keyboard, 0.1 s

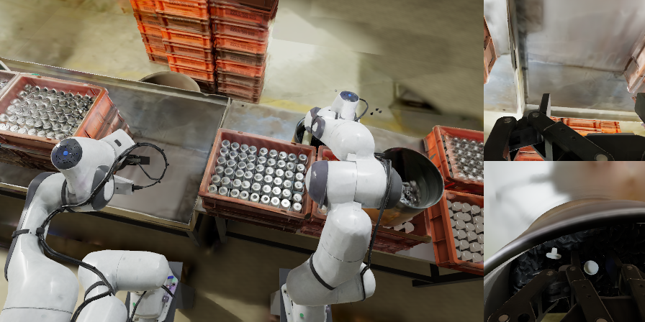R 405 1059 674, 2 100 0, -30 0 -95, 33. L -365 804 452, 4 89 46, -100 1 7, 88. Camera 1192, 1 87 49, 100 -1 0

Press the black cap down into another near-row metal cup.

R> x1
